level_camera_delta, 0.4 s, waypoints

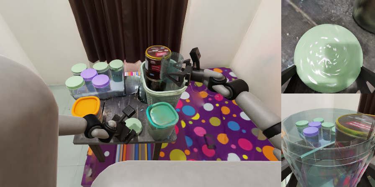R 138 375 509, -86 13 49, 50 0 87, 82. L -63 600 342, 44 80 41, 70 -2 -72, 84. Base. Camera 619, -1 72 70, 100 1 0

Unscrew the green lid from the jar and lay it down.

R500500500500500500459 L503501503502500499506 B500500500
